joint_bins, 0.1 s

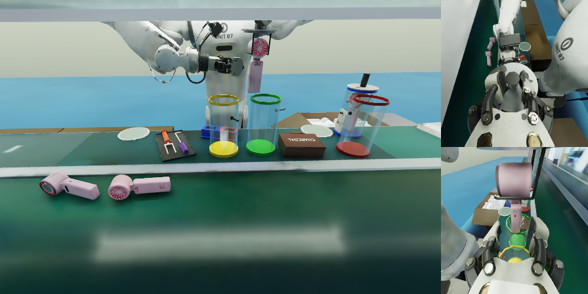R joints 35 -52 -47 -113 -12 -30 -31, 303 57 338, -17 98 -11, 98 17 1, 57. L joints 90 19 -112 -121 -24 -54 -24, 291 113 480, -1 -91 -42, -100 0 1, 24. Camera 1059 6 441, -87 -2 -50, -2 100 -1

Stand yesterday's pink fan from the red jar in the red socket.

128 128 128 128 128 128 128 122 128 128 128 128 128 128 128 0
